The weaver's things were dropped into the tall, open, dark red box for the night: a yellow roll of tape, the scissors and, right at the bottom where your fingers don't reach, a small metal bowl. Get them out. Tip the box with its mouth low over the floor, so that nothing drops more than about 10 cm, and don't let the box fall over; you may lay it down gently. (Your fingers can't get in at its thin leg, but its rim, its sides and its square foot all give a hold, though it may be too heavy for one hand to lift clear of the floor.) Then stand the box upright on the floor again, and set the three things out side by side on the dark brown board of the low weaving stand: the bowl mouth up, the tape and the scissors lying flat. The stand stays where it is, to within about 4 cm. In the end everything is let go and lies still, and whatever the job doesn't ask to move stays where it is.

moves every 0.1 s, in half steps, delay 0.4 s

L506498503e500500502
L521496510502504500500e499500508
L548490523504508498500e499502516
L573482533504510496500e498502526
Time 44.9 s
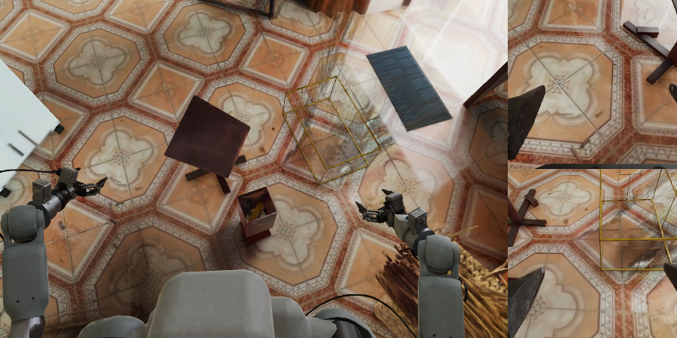C566 R598782350464557574590501543102e611738205 L371784369526561575595499468101e372747225

L597476541506514497500e497502534
L616470545508518497500e496500540
L634464545508522497500e496498546
L651460540508524497500e495496552
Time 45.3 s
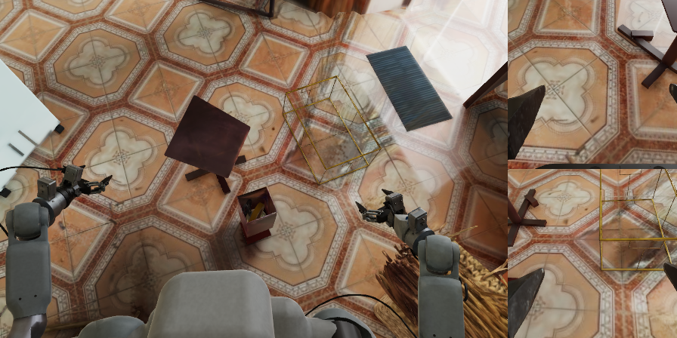C566 R598782350464557574590501543102e611738205 L379783372530559575593499464101e372747228

L663456535508524497500e495494556
L673454522508526497500e497490558
L680452511508530497500e494486562
L683456497508530499500e494480564
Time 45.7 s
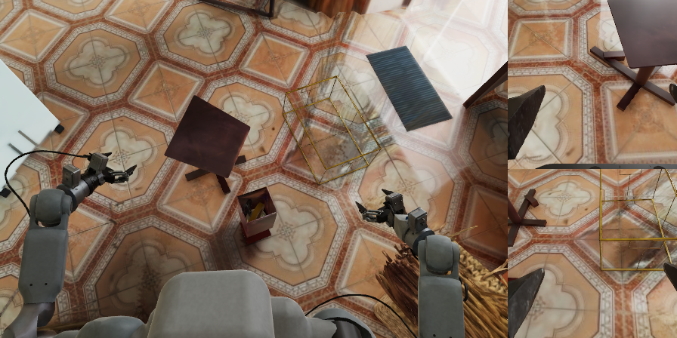C566 R598782350464557574590501543102e611738205 L405776381542554573587498452101e371746237

L680458483506530501500e494474566
L676464464504530500500e494470566
L665472451504530502500e494464564
L654484438502530504500e494460562
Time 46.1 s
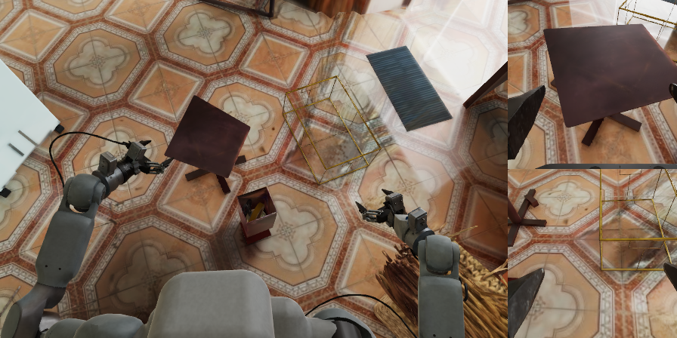C566 R598782350464557574590501543102e611738205 L435769384554550568578499438101e371744247

L639492427499528506500e494456560
L620500419497524510500e495452556
L602510413497524512500e495448552
L585520409495522512500e494446546
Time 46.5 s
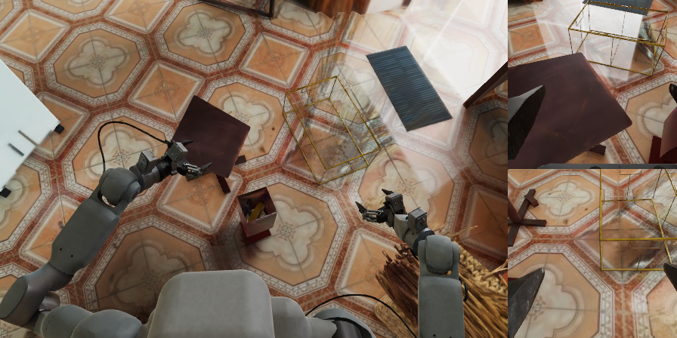C566 R598782350464557574590501543102e611738205 L470762377567548557564500423101e370738260

L565528410493518511500e494446540
L546532412495518514500e495446536
L530536416495516516500e495448530
L517538423493512515500e496450526
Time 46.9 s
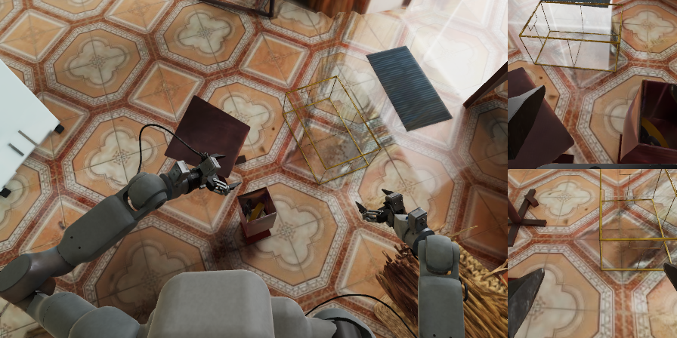C566 R598782350464557574590501543102e611738205 L495764359572555542549502413101e369728272

L507536428493508513500e496452522
L498534436493506513500e497456516
L493532443493506511500e497460512
L490528455495506512500e497466510
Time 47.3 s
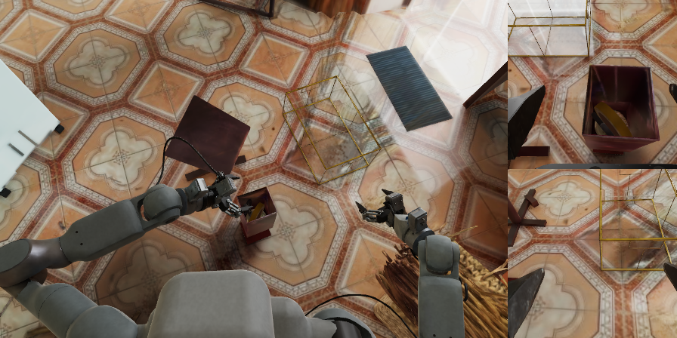C566 R598782350464557574590501543102e611738205 L502771342570564532540501408101e368717278

L487522465495504510500e497474506
L490514473497502506500e498480504
L493508485e498488502
L497504494e500494500
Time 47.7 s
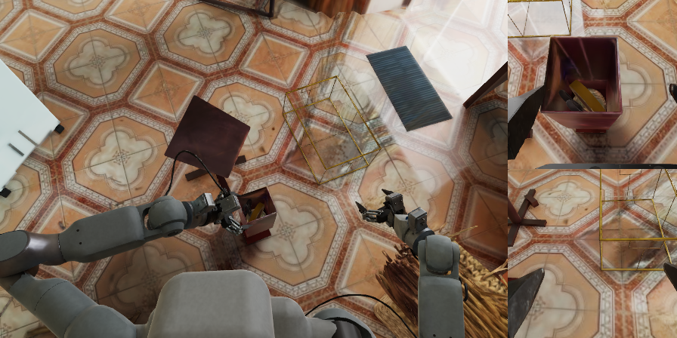C566 R598782350464557574590501543102e611738205 L501778331566571526537500407101e367710281

hold
hold
hold
hold
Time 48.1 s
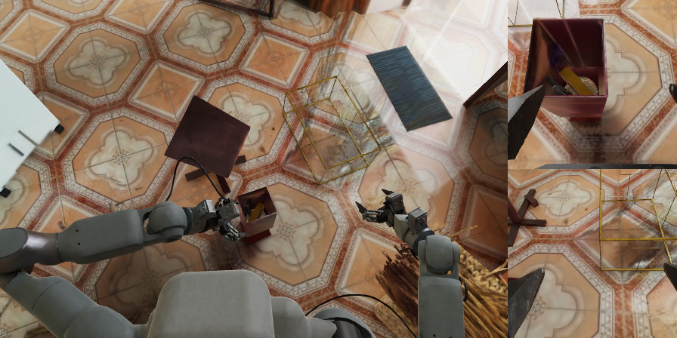C566 R598782350464557574590501543102e611738205 L500780327564573524536500407101e367707282

L521518508500498502460
L543538516500496502460
L543542510498498500460
L531542511498498500460e536494548
L529540513498498502470e538484550
